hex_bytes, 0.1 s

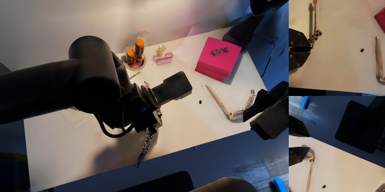R 295 609 144, -8 99 -6, -61 0 79, 22. L 33 647 162, 28 95 13, 41 0 -91, 10. Camera 698, 0 94 34, 100 0 0

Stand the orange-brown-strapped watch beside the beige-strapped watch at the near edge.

800800800800800800C9084082080D7FC80380DFFF
